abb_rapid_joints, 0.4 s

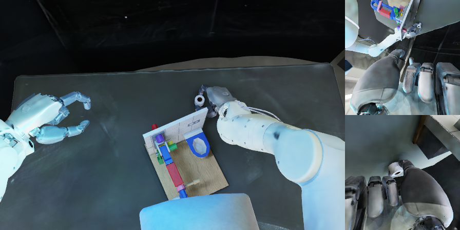R joints 94 -7 -65 61 -16 -35 -4, 579 -73 14, 19 45 -87, -93 37 -1, 31, tips -43 -76 199, -40 -115 198, -20 -77 98, -1 -80 91, 17 -86 81. L joints 115 -88 -23 106 -74 9 21, 437 244 335, 10 -72 -68, 97 -9 23, 26, tips -46 80 195, -44 114 195, -20 75 101, 1 78 94, 18 84 83. Camera 176 51 1037, 33 -2 -94, -6 -100 0
T_ROB_R: MoveAbsJ [94.3,-7.4,-65.1,61.5,-15.5,-34.8,-3.6], vmax, fine, tool0;
T_ROB_R: g_MoveTo 31.3;
T_ROB_R: Set_thumb [-43.1,-75.8,198.7];
T_ROB_R: Set_index [-39.9,-115.1,198.2];
T_ROB_R: Set_middle [-20.4,-77.1,98.0];
T_ROB_R: Set_ring [-0.7,-80.1,91.2];
T_ROB_R: Set_little [16.9,-86.3,80.9];
T_ROB_L: MoveAbsJ [114.9,-87.9,-23.0,105.7,-73.9,8.8,21.2], vmax, fine, tool0;
T_ROB_L: g_MoveTo 26.0;
T_ROB_L: Set_thumb [-45.6,80.5,195.3];
T_ROB_L: Set_index [-43.9,113.8,195.0];
T_ROB_L: Set_middle [-20.3,75.3,100.7];
T_ROB_L: Set_ring [0.6,77.6,94.5];
T_ROB_L: Set_little [18.3,83.7,82.6];

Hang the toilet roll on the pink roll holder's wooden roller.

T_ROB_R: MoveAbsJ [99.9,-8.8,-65.2,67.7,-15.7,-35.4,-4.9], vmax, fine, tool0;
T_ROB_R: g_MoveTo 0.0;
T_ROB_R: Set_middle [-20.3,-76.9,98.2];
T_ROB_R: Set_ring [-0.6,-80.0,91.3];
T_ROB_L: g_MoveTo 28.6;
T_ROB_L: Set_thumb [-45.1,81.3,195.0];
T_ROB_L: Set_ring [0.5,77.7,94.3];
